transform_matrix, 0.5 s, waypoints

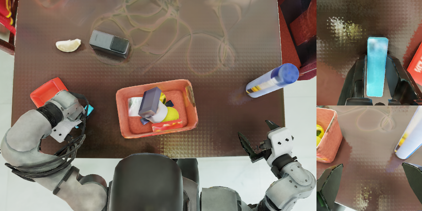R 171 -272 162, 72 35 -60, 40 -92 -7, 82. L 190 259 13, -11 14 -98, 60 80 5, 23. Camera 144 4 849, 12 -1 -99, 3 -100 1
right matrix: 0.572 0.397 0.718 0.171 0.191 -0.916 0.354 -0.272 0.798 -0.065 -0.599 0.162; gripper: 0.082
left matrix: -0.796 0.596 -0.108 0.190 0.580 0.802 0.144 0.259 0.172 0.052 -0.984 0.013; gripper: 0.023

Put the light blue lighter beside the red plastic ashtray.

left matrix: -0.793 0.598 -0.116 0.189 0.581 0.800 0.147 0.260 0.181 0.049 -0.982 0.012; gripper: 0.040
